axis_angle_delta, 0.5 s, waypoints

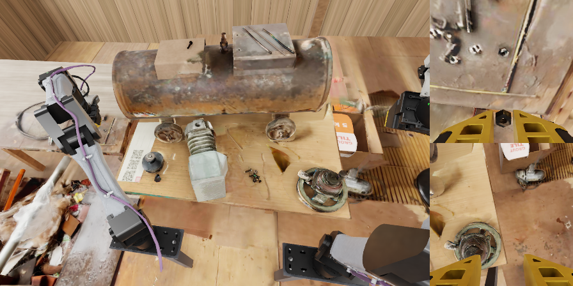R 254 -350 297, 43 -10 -90, -20 -98 1, 29. L 386 590 30, 4 6 -100, 26 -96 -5, 11. Camera -90 -20 694, 54 14 -83, 14 -99 -7

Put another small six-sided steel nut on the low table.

right position: 0.0 0.0 0.0; rotation: 0.54 0.51 0.67 0.1; gripper: 2.9
left position: 1.8 0.6 -5.2; rotation: -0.30 -0.41 -0.86 4.7; gripper: 0.6
